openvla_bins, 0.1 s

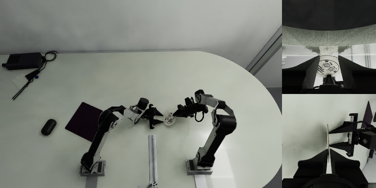R 211 133 1034, -75 36 55, -66 -41 -63, 4. L 136 162 1079, 86 26 43, -1 -85 53, 43. Camera 1004, 2 -54 -84

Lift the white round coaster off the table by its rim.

128 127 127 129 127 129 0 127 127 127 128 129 128 120
